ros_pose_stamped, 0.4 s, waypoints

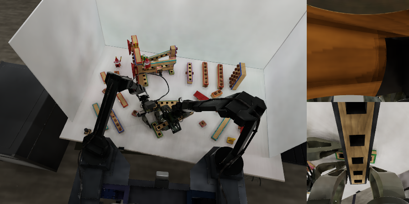R 187 4 72, -9 40 -91, -86 -50 -13, 32. L 216 47 17, -77 -43 -48, 50 -86 -3, 47. Camera -197 31 996, 50 3 -87, 7 -100 1
right_pose: {position: {x: 0.1868, y: 0.0043, z: 0.0715}, orientation: {x: -0.855, y: 0.476, z: 0.137, w: 0.155}}
right_gripper: {position: 0.0317}
left_pose: {position: {x: 0.2156, y: 0.0468, z: 0.0165}, orientation: {x: 0.829, y: 0.233, z: -0.495, w: 0.118}}
left_gripper: {position: 0.0474}

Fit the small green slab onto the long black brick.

right_pose: {position: {x: 0.1867, y: 0.0052, z: 0.0745}, orientation: {x: -0.855, y: 0.475, z: 0.137, w: 0.158}}
right_gripper: {position: 0.0000}
left_pose: {position: {x: 0.2117, y: 0.0463, z: 0.0159}, orientation: {x: 0.829, y: 0.232, z: -0.495, w: 0.115}}
left_gripper: {position: 0.0000}
